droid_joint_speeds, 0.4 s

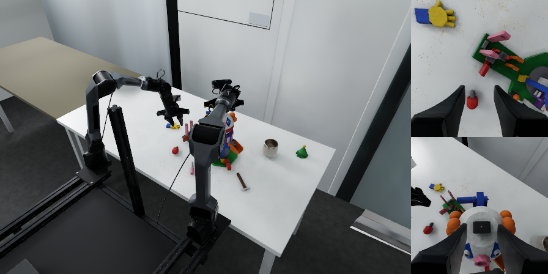R joints 18 93 -84 23 48 -34, 405 -99 284, 52 44 -73, 65 -76 1, 41. L joints -23 101 -74 -5 50 -45, 357 130 127, 19 -15 -97, 41 -88 21, 40. Camera -458 -636 948, 63 45 -63, 59 -81 1

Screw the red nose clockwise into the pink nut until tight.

[0.00, 0.00, 0.00, 0.00, 0.00, 0.00, 0.59, -0.04, 0.11, 0.10, -0.20, 0.02, 0.14, 0.60]
